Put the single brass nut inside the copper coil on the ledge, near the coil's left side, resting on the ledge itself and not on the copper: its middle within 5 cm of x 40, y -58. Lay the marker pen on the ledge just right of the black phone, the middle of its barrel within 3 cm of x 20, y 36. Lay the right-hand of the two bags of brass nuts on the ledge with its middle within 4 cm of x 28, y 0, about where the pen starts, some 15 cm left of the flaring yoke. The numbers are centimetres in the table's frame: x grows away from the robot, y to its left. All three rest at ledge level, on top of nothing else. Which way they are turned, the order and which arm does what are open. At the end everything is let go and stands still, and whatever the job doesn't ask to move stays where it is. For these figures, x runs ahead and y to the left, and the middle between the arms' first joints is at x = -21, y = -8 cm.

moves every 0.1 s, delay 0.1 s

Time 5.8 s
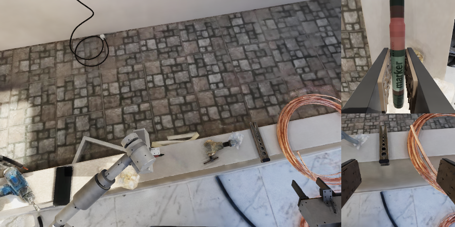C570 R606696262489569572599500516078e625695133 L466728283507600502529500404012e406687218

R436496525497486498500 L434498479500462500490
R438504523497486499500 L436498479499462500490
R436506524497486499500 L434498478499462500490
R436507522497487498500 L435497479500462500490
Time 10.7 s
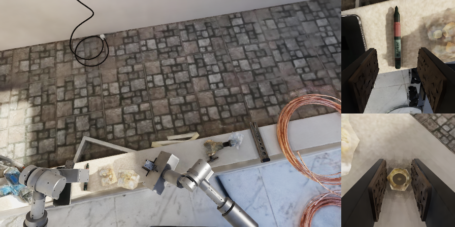C570 R468740279446579529548500588024e583690204 L404721265500600507600500502038e390698188

R500479500
R500470500
R500475500
R500483501
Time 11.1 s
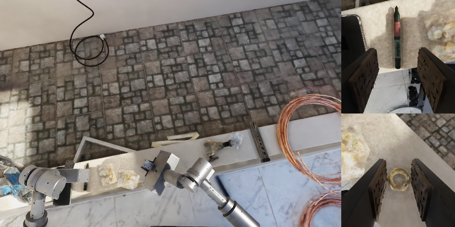C570 R468730278446579529547499588024e583689205 L404721265500600507600500502038e390698188

R500492500
R500498501
hold
hold
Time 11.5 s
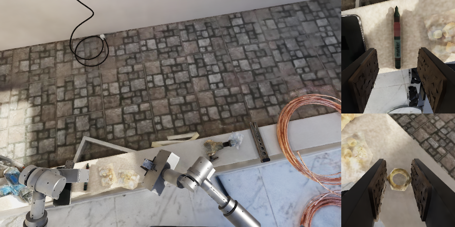C570 R468728278446579529547499588024e583689206 L404721265500600507600500502038e390698188

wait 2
R506498501
R513495502500501500490
R528490506500502500490
R541486509500503500490
R552482511500503500490
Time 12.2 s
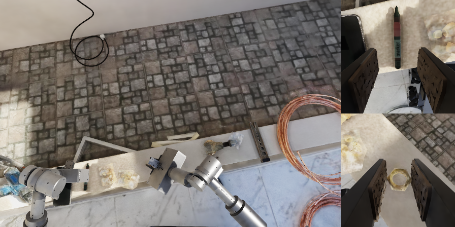C570 R479724281447579531549499587024e590691206 L404721265500600507600500502038e390698188

R560481512500503500490
R566482514500504500490 L507499500501499500500
R566483514500504500490 L513498501
R566485516500504500490 L529496503503498500512
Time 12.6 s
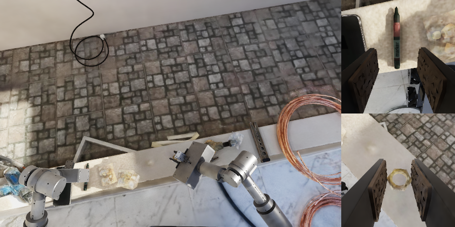C570 R505715286448579534554499584024e605694205 L406721265500600508600500503038e393699188

R566486516500504500490 L543493504505497500512
R565489516500504500490 L555491505506497500517
R566491517500505500490 L564489507507497501513
R566493517500505500490 L564491507507497501518
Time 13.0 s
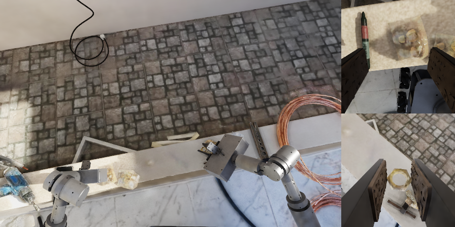C570 R532710292450578537559499581024e620695203 L427717266498599516600501509064e403700189

R566493517500504500490 L560493506507497500515
R567494518500504500490e528497494 L542504503505498500500
R567494518500505500490e526496494 L526513502503499500500
R566494517500505500490 L511515500
